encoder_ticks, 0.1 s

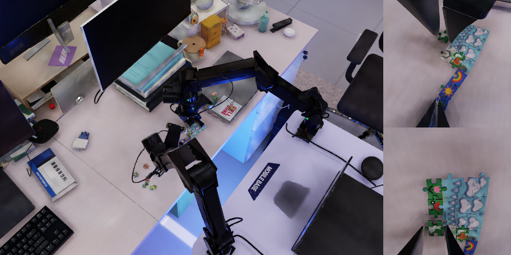R joints 36 140 122 -70 0 139, 381 -12 22, 0 1 -100, -98 21 1, 21. L joints -17 110 52 6 38 43, 358 80 13, 24 -73 -64, -95 -31 0, 0. Camera -120 610 1219, 33 -43 -84, -79 -61 0
2453,3640,3433,1248,2043,3629,21,1858,3300,2635,2111,2483,2532,0

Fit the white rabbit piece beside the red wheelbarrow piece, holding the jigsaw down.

2452,3643,3432,1249,2043,3627,16,1858,3300,2635,2111,2483,2532,0
